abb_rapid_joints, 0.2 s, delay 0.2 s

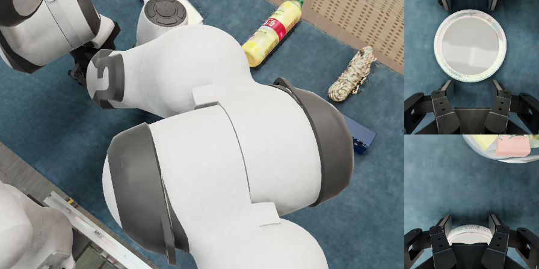R joints 45 39 7 -109 10 155 76, 399 271 16, -3 19 -98, -99 -17 0, 56. L joints -8 18 28 -148 -48 154 99, 374 397 16, 3 -20 -98, -99 -17 1, 56. Camera 55 -116 902, 34 24 -91, 58 -82 0
T_ROB_R: MoveAbsJ [45.0,39.1,6.7,-108.8,10.5,154.6,75.9], vmax, fine, tool0;
T_ROB_R: g_MoveTo 56.0;
T_ROB_L: MoveAbsJ [-7.8,17.7,27.7,-148.4,-48.3,153.6,99.3], vmax, fine, tool0;
T_ROB_L: g_MoveTo 56.2;

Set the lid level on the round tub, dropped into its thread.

T_ROB_R: MoveAbsJ [45.9,40.2,6.8,-106.7,10.1,154.0,76.8], vmax, fine, tool0;
T_ROB_R: g_MoveTo 55.8;
T_ROB_L: MoveAbsJ [-8.3,17.0,27.5,-148.6,-48.3,153.6,98.6], vmax, fine, tool0;
T_ROB_L: g_MoveTo 56.3;
